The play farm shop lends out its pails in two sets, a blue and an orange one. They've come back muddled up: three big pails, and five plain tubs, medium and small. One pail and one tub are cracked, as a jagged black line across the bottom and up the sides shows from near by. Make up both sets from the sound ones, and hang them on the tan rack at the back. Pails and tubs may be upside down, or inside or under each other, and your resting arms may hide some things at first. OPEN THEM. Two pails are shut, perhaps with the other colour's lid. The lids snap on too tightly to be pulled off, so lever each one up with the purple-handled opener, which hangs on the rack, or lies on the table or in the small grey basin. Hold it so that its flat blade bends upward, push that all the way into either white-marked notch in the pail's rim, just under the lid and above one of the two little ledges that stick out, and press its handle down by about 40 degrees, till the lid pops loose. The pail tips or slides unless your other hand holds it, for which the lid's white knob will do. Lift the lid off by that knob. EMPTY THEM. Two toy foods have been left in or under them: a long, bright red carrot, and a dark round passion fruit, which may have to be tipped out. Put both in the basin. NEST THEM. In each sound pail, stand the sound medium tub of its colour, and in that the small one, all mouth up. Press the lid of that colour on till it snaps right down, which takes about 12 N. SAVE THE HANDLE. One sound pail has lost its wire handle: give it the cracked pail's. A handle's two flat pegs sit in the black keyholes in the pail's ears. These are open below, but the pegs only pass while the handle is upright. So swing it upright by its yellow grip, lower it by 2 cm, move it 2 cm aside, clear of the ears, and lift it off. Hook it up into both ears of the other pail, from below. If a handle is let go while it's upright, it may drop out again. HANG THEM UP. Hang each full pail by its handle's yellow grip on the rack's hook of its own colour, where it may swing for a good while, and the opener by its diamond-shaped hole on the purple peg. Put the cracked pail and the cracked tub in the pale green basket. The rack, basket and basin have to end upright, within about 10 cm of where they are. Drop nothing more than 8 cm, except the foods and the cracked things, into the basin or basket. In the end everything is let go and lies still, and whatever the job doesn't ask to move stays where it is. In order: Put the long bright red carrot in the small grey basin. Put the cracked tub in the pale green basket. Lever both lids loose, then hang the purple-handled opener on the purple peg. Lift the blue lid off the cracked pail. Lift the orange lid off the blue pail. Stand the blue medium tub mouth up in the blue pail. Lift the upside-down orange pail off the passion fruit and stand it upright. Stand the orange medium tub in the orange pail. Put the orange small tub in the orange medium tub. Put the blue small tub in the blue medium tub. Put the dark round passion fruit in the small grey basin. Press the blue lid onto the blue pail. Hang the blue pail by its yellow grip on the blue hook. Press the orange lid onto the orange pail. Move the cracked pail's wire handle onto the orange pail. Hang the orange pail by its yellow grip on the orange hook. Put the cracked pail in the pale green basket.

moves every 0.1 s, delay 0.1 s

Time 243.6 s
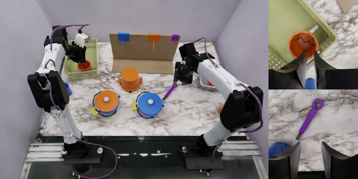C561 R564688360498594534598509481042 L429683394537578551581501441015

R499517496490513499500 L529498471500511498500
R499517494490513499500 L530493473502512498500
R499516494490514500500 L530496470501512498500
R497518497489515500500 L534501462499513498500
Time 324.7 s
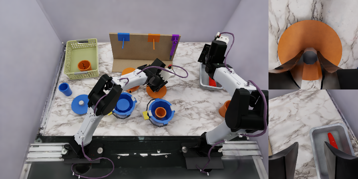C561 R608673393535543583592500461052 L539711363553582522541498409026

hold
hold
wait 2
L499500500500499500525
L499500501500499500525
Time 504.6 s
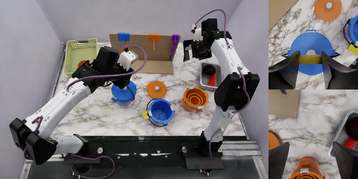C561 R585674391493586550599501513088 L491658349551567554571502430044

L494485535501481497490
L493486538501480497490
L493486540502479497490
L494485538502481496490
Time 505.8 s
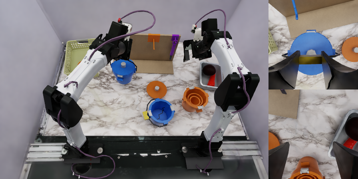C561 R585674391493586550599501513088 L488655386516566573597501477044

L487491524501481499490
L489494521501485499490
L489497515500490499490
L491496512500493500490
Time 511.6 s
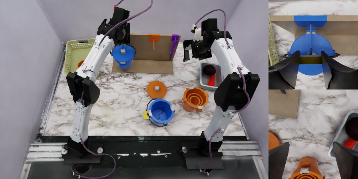C561 R585674391493586550599501513088 L485656410504563578600498496044

L501521504496501502490
L500513501497500501490
L499502499
L499495497
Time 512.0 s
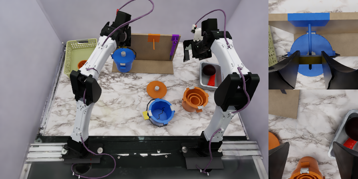C561 R585674391493586550599501513088 L486663412503566575600501495044

L499495497
L499495497
L499495497
L499495497
L499495497
L499495497
L499496497
L499496497
L499496497
L499496497
L499496497
L500496497
L500496497
L500496497
L500496498500500500523
L500496498500500500523
L500496498500500500520
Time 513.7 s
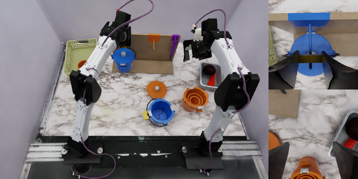C561 R585674391493586550599501513088 L486661412504565576600500495064

L500503499
L501513500
L501518501497500502500
L501517501497500502500
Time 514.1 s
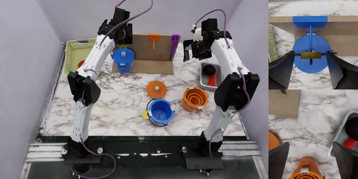C561 R585674391493586550599501513088 L486658411504563577600499495065

L500517501497500502500
L500515502
L500512503
L501509503
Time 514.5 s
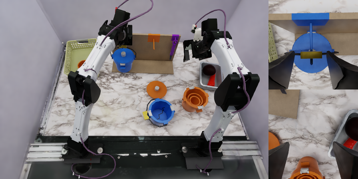C561 R585674391493586550599501513088 L485660411504565576600500495065

L501506504
L501506504
L500505503
L500505503
L501503502
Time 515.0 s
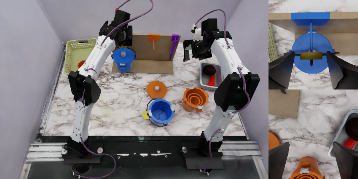C561 R585674391493586550599501513088 L485661411503565576600500495065

L501502501
L500502500
hold
hold
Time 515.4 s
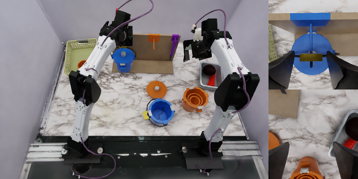C561 R585674391493586550599501513088 L485662412503565576600500496065

hold
R492505495498503500470 L500497491
R483510489496506501470 L499496483
R473517482494509501477 L498491472
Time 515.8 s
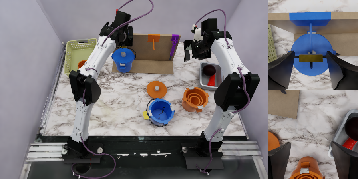C561 R584675391493587550599501512060 L485667411502568574600502496065

R465521477493511501500 L499473465503501498500
R466517478494512501500 L499471459
R468513480495514501500 L498472454
R470513481496516501500 L498473452503501498500
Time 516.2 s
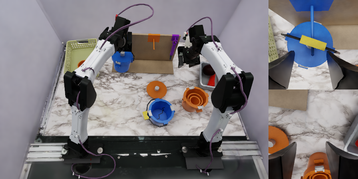C561 R574682384495591542600502506059 L484665403502568573600502495066

R473514480495516501500 L497475452504501498500
R471517478494516500500 L499472461506501497500
R470517477494516500500 L500472470507501496500
R472518477493516500500 L500476477506500496500
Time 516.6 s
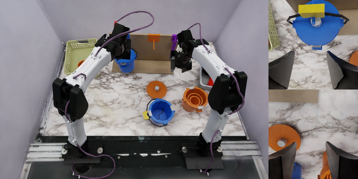C561 R562687379499593537600503494059 L482663389503569573600503493066

R471522474492516500500 L501481484505500496500
R471525473490516499500 L502482490504500497500
R474528473490516498500 L503483495504500497500
R476530473489515498500 L502482496504500497500
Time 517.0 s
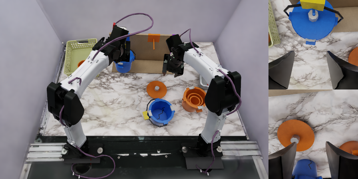C561 R551689373501594534598506483059 L482663386503568573600503493066

R481532475488514497500 L502483495504500497500
R486530477488513497500 L502483495504500497500
R489527480490511496500 L502484495504500497500
R492523482491509496500 L501487497503500498500
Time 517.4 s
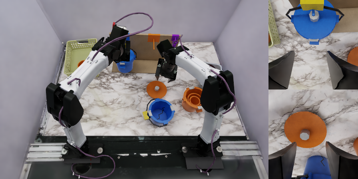C561 R544695368502596527596505473059 L482660385505566575600501493066

R494520485492507496500 L501494499
R497519486493506496500
R499519487493506496500 L500505501
R498517488493505496500 L500505500
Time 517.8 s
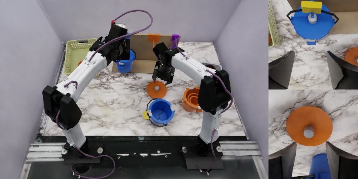C561 R541696366503597525595505468059 L483657385505564576600500493066

R498518487493505495500 L500505500
R498519486492505495500 L500505501
R499516488493504495500 L500505501
R502513491494503496500 L500504500
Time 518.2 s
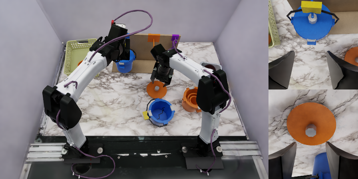C561 R539698364504598522594504465059 L483657385505564576600500493066

R504511493495502496500 L500504500
R504510494496502496500 L500504500
R504510494496502496500 L500504500
R504510494496501496500 L500504500
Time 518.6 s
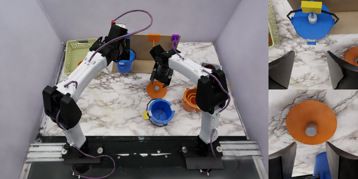C561 R538699363504598521593504464059 L483657385505564576600500493066

R504509495496501496500 L500504500
R504506496497500497500 L500504500
R502502498 L500504500
R500498500 L500503500
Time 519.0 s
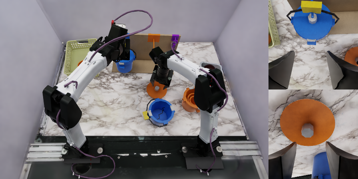C561 R540702362508598516593499463059 L483658385505565576600500493066

R500497501 L500502500
R499497502
R499497502
R499497502
R499497502
R500498501
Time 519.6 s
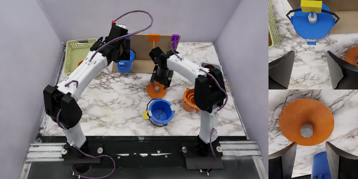C561 R540702362508598517593499464059 L483658385505565576600500493066

R500498501
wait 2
R497506502
R494513504
R493514504
R493519504
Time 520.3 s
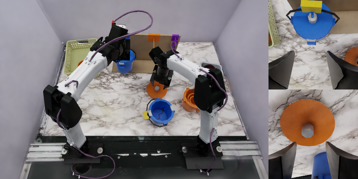C561 R539702363507598518593500464059 L483658385505565576600500493066

R495522502
R497523502
R498523500
R499524498
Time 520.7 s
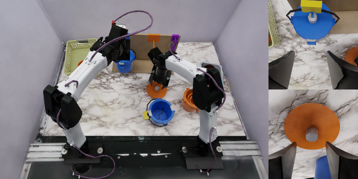C561 R537704364506598520593501464059 L483658385505565576600500493066

R500525496
R501525495498501498500
R501523495
R501520495
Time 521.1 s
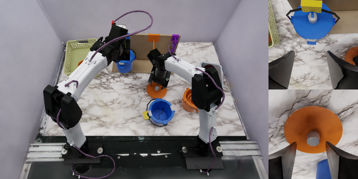C561 R537707364507598520593501464059 L483658385505565576600501493066

R501517496
R502516496
R502516495497501498500
R502514495497501498500
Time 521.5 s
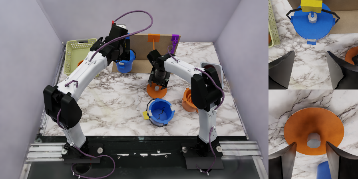C561 R537709364507598519593500464059 L483658385505565576600501493066

R501509496
R501503498
hold
R500497501
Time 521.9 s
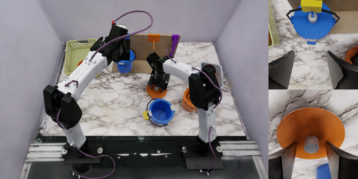C561 R537712363509598517593498463059 L483658385505565576600501493066

R500497501
R500497501
R500497501
R500497501
R500497501
R500497501
R500497501
R500497501
R500497501
R500497500
R500497501
R500497501
R500497500
R500497501
R500498501
R500498501
R499498501501500501460
R499498501501500501460
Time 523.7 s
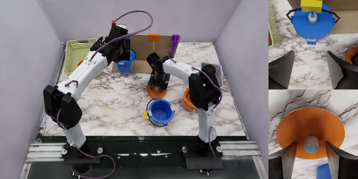C561 R538712363509598517593498463049 L483658385505565576600501493066

R499498501501499501460
R499498501501500501475
R499498501501500501475
R499498501501500501475
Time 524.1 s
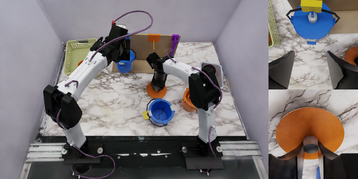C561 R538712363509598517593498463026 L483658385505565576600501493066

R499498501
hold
hold
hold
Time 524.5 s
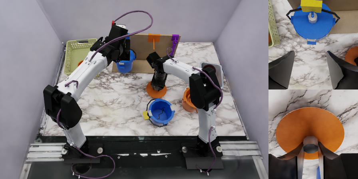C561 R537711363508598518593499463026 L483658385505565576600501493066

R500502499
R500502498
R500502498
R501502498
R501502498
R501502498
hold
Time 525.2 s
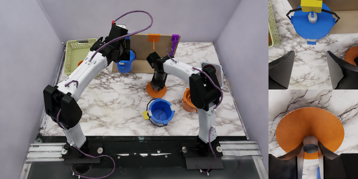C561 R537712363508598518593499463026 L483658385505565576600501493066

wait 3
R500497500
R500494500
R499488500
R499483500
R499474500500499500490
R499466502500498501490
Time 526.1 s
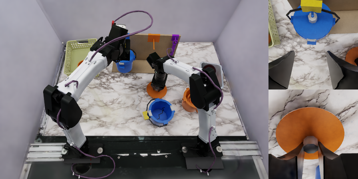C561 R538711362509598517593498463026 L483658385505565576600501493066

R502449501501494501490
R506436497501491501490
R515430488500488500490
R524430482499487500490
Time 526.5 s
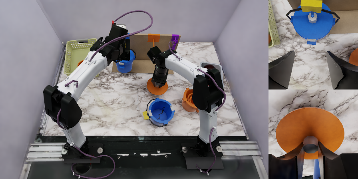C561 R538696363506598520595501469026 L483658385505565576600501493066

R534444475498488499490
R539459473497489498490
R538472473496490498490
R539486470495490497490
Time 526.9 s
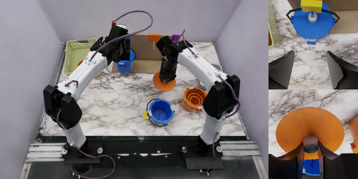C561 R547679357503597524597503478026 L483658385505565576600501493066

R539495469495489498490
R539499471496489498490
R536500474497490499490
R530501481499490500490
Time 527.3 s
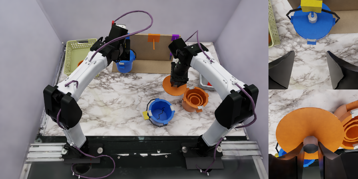C561 R559676348503598521599500485026 L483658385505565576600501493066

R525505484499491500490
R519507489499492500490
R515506493499493500490
R510505498500494501490
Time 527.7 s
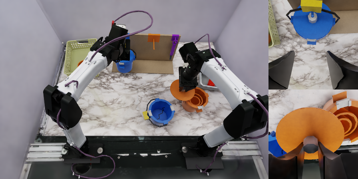C561 R566677342502598520600500491026 L483658385505565576600501493066

R509505499500495501490
R508505499500496501490
R507505499499497500490
R507505499499497500490
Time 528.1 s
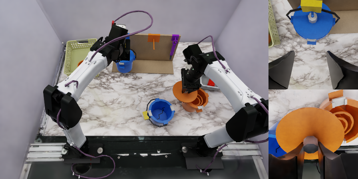C561 R569678340501598520600500495026 L483658385505565576600501493066

R507505499499497500490
R507505498
R505504500
R502503502
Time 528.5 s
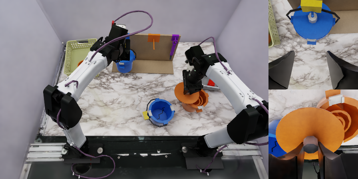C561 R571678339501598520600500497026 L483658385505565576600501493066

R500503503
R500504503
R500504503
R500503503
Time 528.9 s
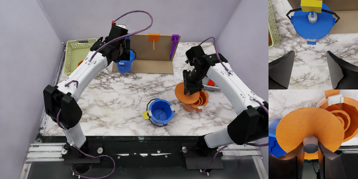C561 R571678339500598520600500497026 L483658385505565576600501493066

R500503502
R500503501
R500503501
R500503501
